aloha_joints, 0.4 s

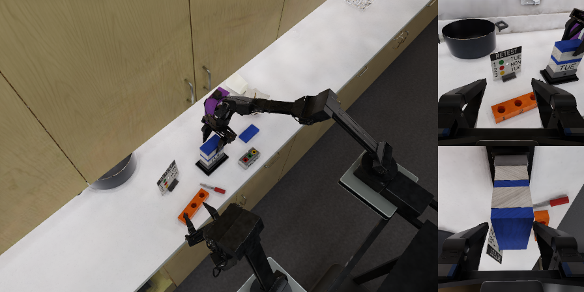R joints 23 54 -36 24 64 102, 519 13 130, -2 40 -92, -100 -2 1, 63. L joints 6 21 71 21 -83 1, 347 258 199, 95 -24 -21, -25 -97 1, 65. Camera 29 487 1264, 35 -37 -86, -71 -70 1
[0.110, 0.374, 1.240, 0.363, -1.442, 0.013, 1.00, 0.403, 0.942, -0.623, 0.424, 1.124, 1.781, 0.98]

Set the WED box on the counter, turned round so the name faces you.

[0.110, 0.374, 1.240, 0.363, -1.442, 0.013, 1.00, 0.400, 0.947, -0.620, 0.422, 1.130, 1.773, 0.99]
